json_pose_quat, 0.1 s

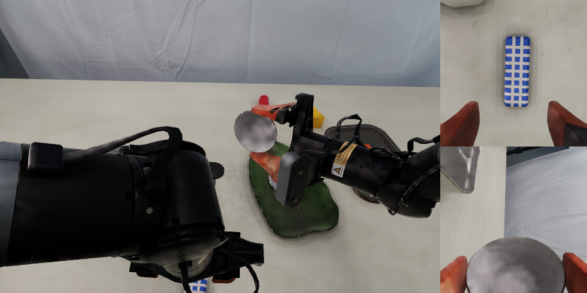R 359 -76 153, 62 76 -20, 28 1 96, 77. L 160 26 111, 25 2 -97, -3 -100 -3, 57. Camera -7 -6 485, 71 -1 -70, 1 -100 2
{"right": {"position": [0.359, -0.076, 0.153], "rotation": [0.150, 0.337, 0.696, 0.616], "gripper": 0.077}, "left": {"position": [0.160, 0.026, 0.111], "rotation": [0.010, -0.992, 0.019, -0.126], "gripper": 0.057}}

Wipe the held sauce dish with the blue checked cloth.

{"right": {"gripper": 0.065}, "left": {"position": [0.160, 0.023, 0.093], "rotation": [0.010, -0.992, 0.024, -0.126], "gripper": 0.056}}
